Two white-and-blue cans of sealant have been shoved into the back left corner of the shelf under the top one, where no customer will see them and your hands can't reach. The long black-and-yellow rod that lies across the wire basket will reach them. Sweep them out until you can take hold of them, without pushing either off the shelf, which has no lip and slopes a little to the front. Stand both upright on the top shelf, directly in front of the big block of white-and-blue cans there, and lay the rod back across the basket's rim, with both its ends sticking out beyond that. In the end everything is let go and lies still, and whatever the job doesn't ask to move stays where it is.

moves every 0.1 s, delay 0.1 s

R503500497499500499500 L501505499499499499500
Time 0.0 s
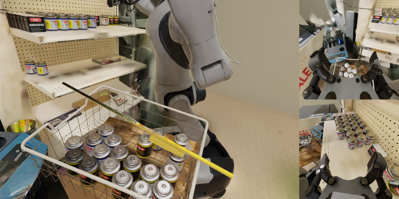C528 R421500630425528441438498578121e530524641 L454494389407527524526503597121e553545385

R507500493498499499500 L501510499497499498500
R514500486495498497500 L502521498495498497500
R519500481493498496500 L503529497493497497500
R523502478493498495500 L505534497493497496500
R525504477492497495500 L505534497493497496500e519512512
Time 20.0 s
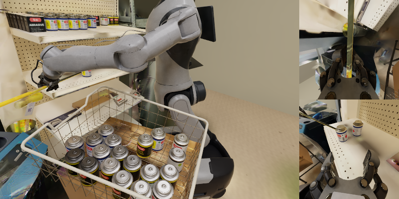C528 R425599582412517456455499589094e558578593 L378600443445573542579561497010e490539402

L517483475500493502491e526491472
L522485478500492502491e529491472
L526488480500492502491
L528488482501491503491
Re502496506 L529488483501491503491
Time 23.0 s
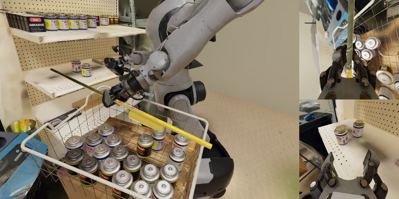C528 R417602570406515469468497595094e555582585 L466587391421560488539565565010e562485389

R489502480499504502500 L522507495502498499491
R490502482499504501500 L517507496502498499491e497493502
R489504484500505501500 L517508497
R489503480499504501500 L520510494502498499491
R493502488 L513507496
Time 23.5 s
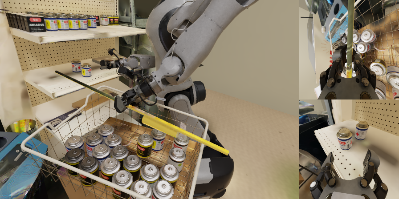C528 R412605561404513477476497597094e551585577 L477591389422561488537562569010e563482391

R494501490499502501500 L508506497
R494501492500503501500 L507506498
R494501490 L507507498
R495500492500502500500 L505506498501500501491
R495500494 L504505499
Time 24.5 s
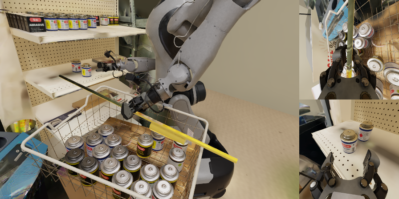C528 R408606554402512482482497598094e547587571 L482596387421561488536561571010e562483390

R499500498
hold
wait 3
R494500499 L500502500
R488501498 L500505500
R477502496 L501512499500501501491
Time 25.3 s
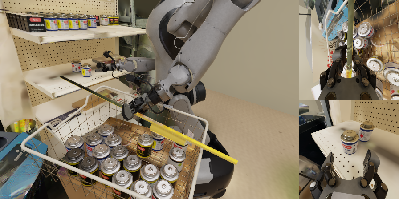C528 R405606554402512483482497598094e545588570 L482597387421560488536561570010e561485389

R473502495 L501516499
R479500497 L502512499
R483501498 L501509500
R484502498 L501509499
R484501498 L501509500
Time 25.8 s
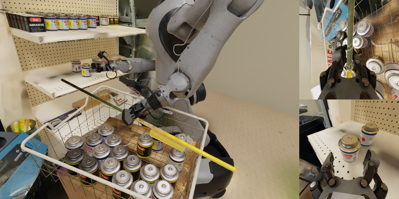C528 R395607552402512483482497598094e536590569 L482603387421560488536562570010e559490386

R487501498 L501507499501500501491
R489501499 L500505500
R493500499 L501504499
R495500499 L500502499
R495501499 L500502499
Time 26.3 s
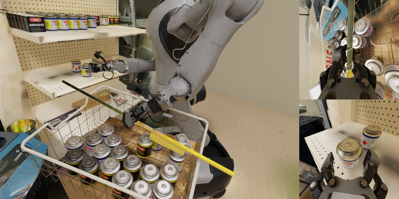C528 R391608551402512483482497598094e531591568 L483605387420559489536561570010e558492384

R494501499 L499502500
R493501500 L500503500
R494501500 L500503499
R495500500 L500502499
R498499500500501500460 L500501499500501500540
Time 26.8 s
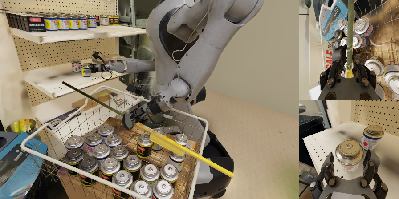C528 R388608551402512483482497598094e528591568 L483606387420559489536561570010e558493384

R499499500500501500460 L500500500500501500540
R500500499500500500460 L500500500500500500537
R500500500500500500460 L500500500500500500517
R500500500500500500460 L500500500500500500505
R500500500500500500460
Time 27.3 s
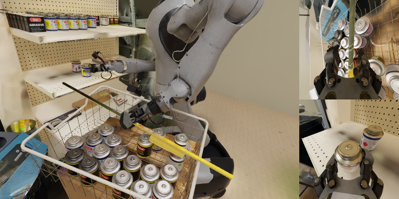C528 R388608551402512483483497598067e528591567 L483606386420559490536562570054e558493384

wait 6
R501498499 L502499501
R502496498 L504497501
R506492493 L510493501
R509487489 L514490501
R513483481500498501490 L519485501
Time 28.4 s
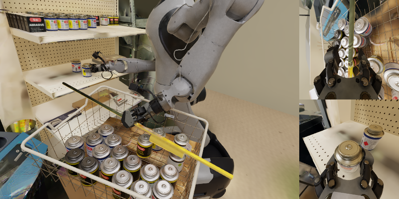C528 R390607548402514484483497598067e531591567 L486604387420559490536561570054e559489386

R516482476500497501490 L521481501
R518483472499496501490 L522477500
R517483471499496500490 L521475500
R516483471499496500490 L517475498
R515481471499496501490 L514478497
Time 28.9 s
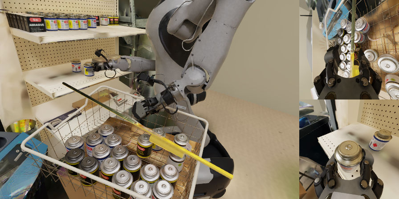C528 R399600535404514477477497597067e537590564 L495592388420559490536561570054e563478393

R514480472500495501490 L509484497
R514478472500494501490 L506490498
R512473473499493502490 L503495499
R511471473499492502490 L501498499
R508475480500494501490
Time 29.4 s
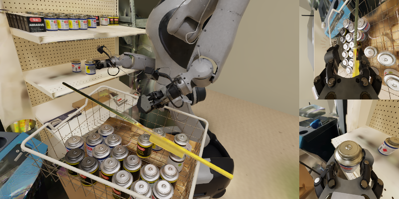C528 R405591522407514467466497594067e540589563 L498588387420559490536562570054e564472398

R507473481500494502490
R506468481499494502490
R506465481499493502490
R504463483499494503490e489503502
R503461484500495503490e486503501
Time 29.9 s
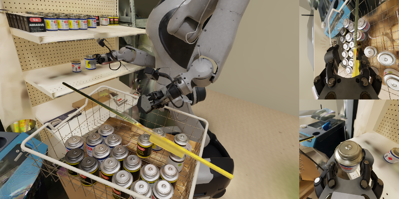C528 R409579512411514457456497590067e538590561 L498588387420559490536562570054e564472398

R503461485500495503490
R502459486499496503490
R501458488499497502490
R501456488499497503490
R500455490499498503490
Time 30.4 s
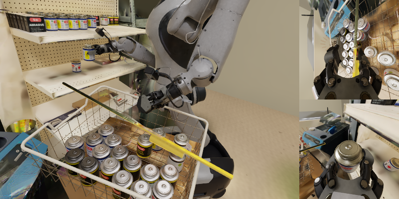C528 R410562506414514452451496587067e529590559 L498588387420559490536562570054e564472398

R499456491e472501493
R498455492498499503490e469500495
R496455494499500503490
R493457496499503502490
R493458497498503503490
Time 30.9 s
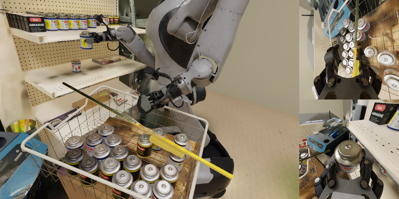C528 R408544503413514453452495587067e516589554 L498587387420559490536562570054e564472398

R489460499498504502490e461493495
R484463503499506501490e455490499
R485466503500505502490
R481471507500506501490
R475474512499507500490e464486498
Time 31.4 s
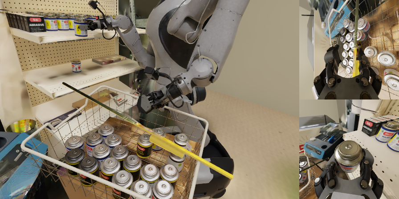C528 R401529504409514461460496591067e499585550 L498587387420559490536562570054e564472398

R483481509499505501490e472491507
R481486511500505502490
R475490514500507500490
R470491520499508499490
R470492519499507500490e477489508
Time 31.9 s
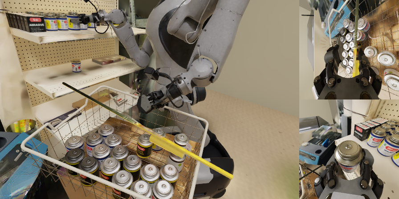C528 R389524511405514471470498595067e488580550 L498587387420559490536562570054e564472398

R470496520499507500490e479490512
R469498522500508500490
R471500520500507499490
R476501517500505500490
R482501514499504500490
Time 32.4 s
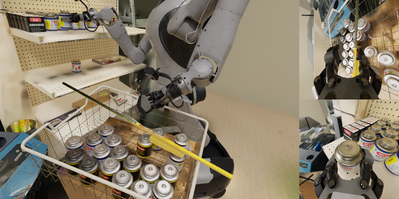C528 R375524519403516481481499598067e481576552 L498587387420559490536562570054e564472398

R486504511499503500490
R488504509e496499508
R491504508500502500490e496500509
R492503508
R496499504
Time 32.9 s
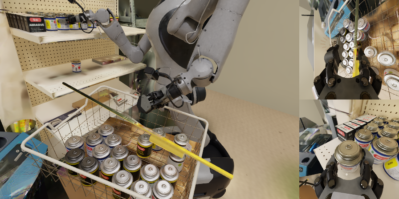C528 R370528523403517485484500599067e479576554 L498587387420559490536562570054e564472398

R498500502
R499501502
R499504502
R499505502
R499502502
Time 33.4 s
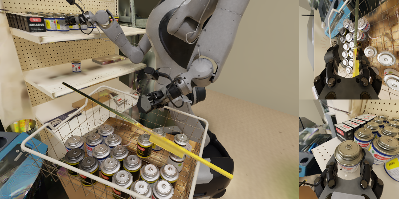C528 R369530523403517485484500599067e480576555 L498587387420559490536562570054e564472398

R499501502
R500501502
R500501502
R500499502
R500499502
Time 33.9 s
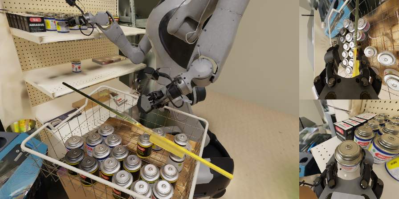C528 R369531523403517485484500599067e480577555 L498587387420559490536562570054e564472398

R500499502
R499499501
R499499501
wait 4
R500499500500501500519
R500499500500501500519
R501500498500500500516
R501502498
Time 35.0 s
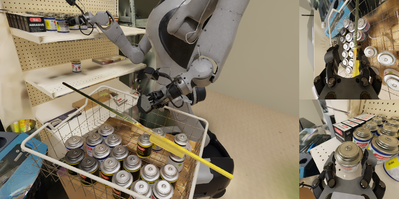C528 R369530524402516486485500599084e480577555 L498587387420559490536562570054e564472398

R501502499
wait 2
R503500500
R507499501
R515498502
R521497503
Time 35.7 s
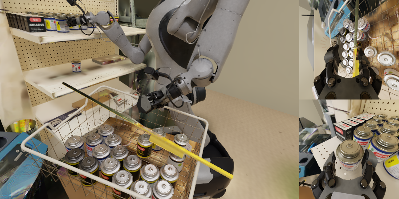C528 R372530524402517485485500599084e482578555 L498587387420559490536562570054e564472398

R527496502
R531495502
R533495495500500501500
R533495490
R533497483500499502500
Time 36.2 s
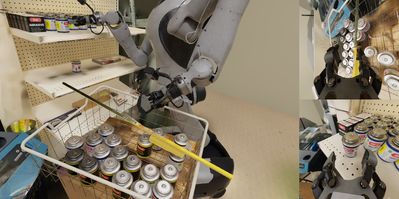C528 R387528523402516486486499599084e488582555 L498587387420559490536562570054e564472398

R531497481
R531502479501499501500
R531503479
R531508480501499501500
R531512482
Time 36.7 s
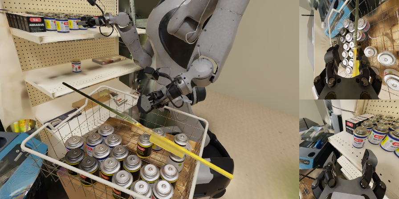C528 R403528514402513486486498599084e497585554 L498587387420559490536562570054e564472398

R529519486500499501500e534512503
R526524489e537512507
R521532494500499500500
R518534497
R513538502
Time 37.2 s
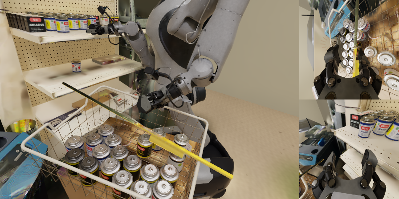C528 R415539509402511485485498599084e511590559 L498587387420559490536562570054e564472398

R510538504
R506539508
R503539509
R500539512
R498539513
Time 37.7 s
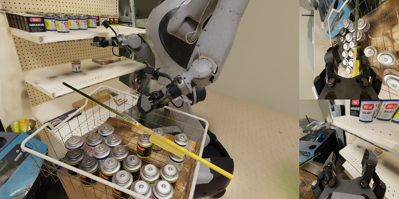C528 R417557512402510484484499599084e523592572 L498587387420559490536562570054e564472398

R497538515e520497521
R496538516e519497519
R495538517502500499505
R494537518503500499505
R492534520
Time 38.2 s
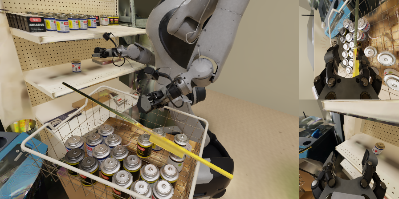C528 R415574519402511484484498599088e530590582 L498587387420559490536562570054e564472398

R491533520
R490532522
R489530524
R486526527
R485524529
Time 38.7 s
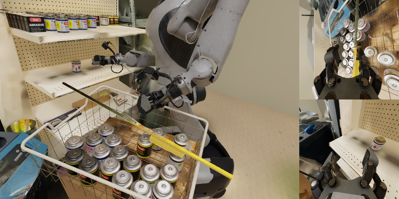C528 R410588529402511484483497599089e532588589 L498587387420559490536562570054e564472398

R484521530502500500505
R483519531502500500505
R481515532
R481513532
R480510532
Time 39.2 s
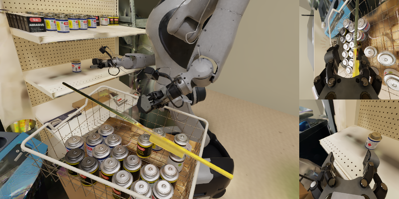C528 R402596543402512483483497598093e531587595 L498587387420559490536562570054e564472398

R479509533
R478508533
R479508533
R479507532
R480507530
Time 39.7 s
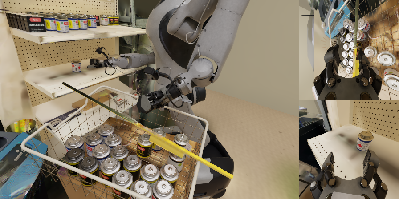C528 R392601557402512483483497598093e526586598 L498587387420559490536562570054e564472398

R486504522500500500500
R489503518
R489502516e495500499
R489502516e495501499
R492502513
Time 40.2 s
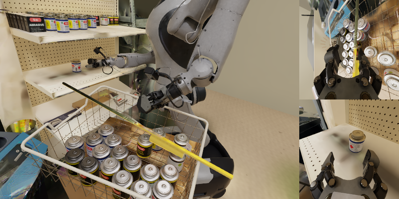C528 R386603566402512483482497598093e523585600 L498587387420559490536562570054e564472398

R493502511
R495501508
R496500507
R496500507
R495500508
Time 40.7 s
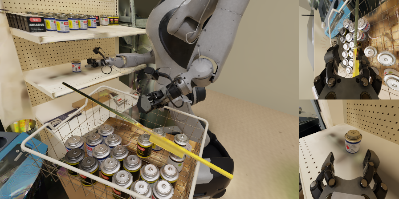C528 R384604568402512483482497598093e521585600 L498587387420559490536562570054e564472398

R494500509
R495500507
R497500505
R499499503
R499499502
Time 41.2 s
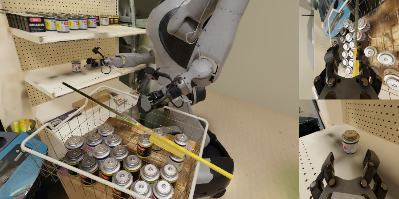C528 R383604571402512483483497598093e520585600 L498587387420559490536562570054e564472398

R499499502
R499499502
R500499502
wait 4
R494501499
R488502498
R478504496
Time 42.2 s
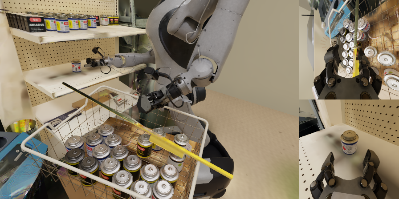C528 R381605571402512484483496598093e518585600 L498587387420559490536562570054e564472398

R473504494
R479502495499499499500
R483501496
R484503497
R485502496
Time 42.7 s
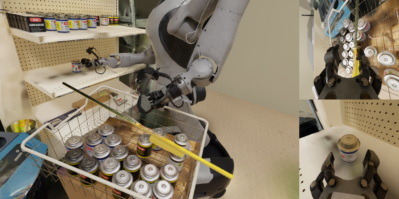C528 R371606570402513483482497598093e509585597 L498587387420559490536562570054e564472398

R488501495
R490501496
R494502497
R494501497
R494502497
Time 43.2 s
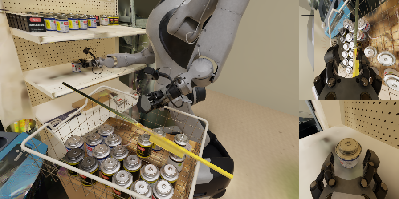C528 R366606569402513483482497598093e504585595 L498587387420559490536562570054e564472398

R493501496
R493502497
R495501497
R498501498500500500460
R499501497500500500460
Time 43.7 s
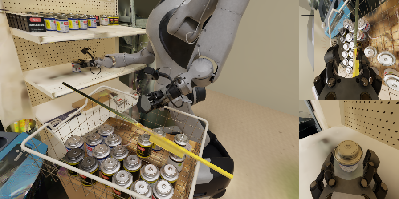C528 R364607568402512483482497598081e502585593 L498587387420559490536562570054e564472398

R500501498500500500460
R500501498500500500460
R500501498500500500460
R500501499500500500460
hold
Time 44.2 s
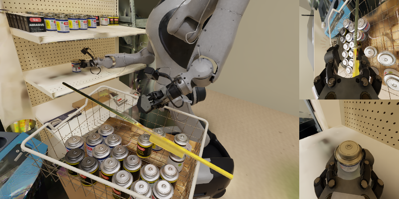C528 R363607568402512483482497598068e502585593 L498587387420559490536562570054e564472398

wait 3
R500499499
R500496499
R505491494
R510487489
R516485481500501501490
R521485475
R524488470
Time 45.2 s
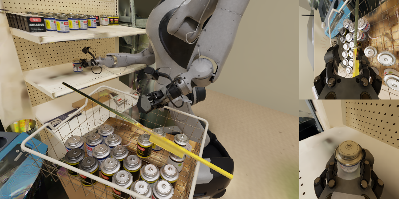C528 R370604561402514484484497599068e507586592 L498587387420559490536562570054e564472398

R524490471499501502490
R524491472
R524492470
R524491472
R524491473499501501490
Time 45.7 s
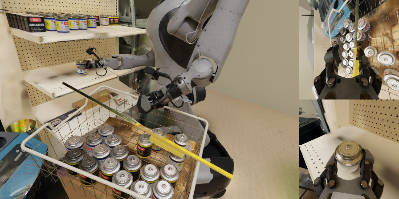C528 R382602548402513486485497599068e516589589 L498587387420559490536562570054e564472398

R525491473
R525490472
R524488473
R523485473
R523481475
